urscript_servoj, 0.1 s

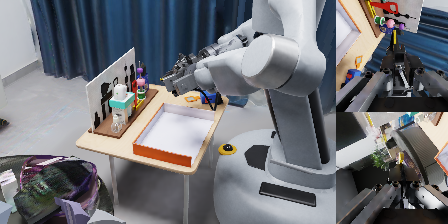R joints -71 59 -12 94 126 -9 -8, 383 40 207, 64 73 -24, -44 10 -89, 4. L joints 72 -35 18 -113 -133 -8 4, 342 56 235, 66 -64 -38, 44 -8 89, 15. Camera -54 1102 756, 32 -80 -51, -93 -36 -1
servoj([-1.2333, 1.0316, -0.2025, 1.6378, 2.1974, -0.1590, -0.1442]) # right
rq_move(245) # right
servoj([1.2623, -0.6083, 0.3159, -1.9781, -2.3165, -0.1386, 0.0768]) # left
rq_move(216) # left

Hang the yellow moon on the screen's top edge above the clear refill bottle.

rq_move(200) # right
servoj([1.2623, -0.6083, 0.3159, -1.9780, -2.3178, -0.1390, 0.0774]) # left
rq_move(237) # left
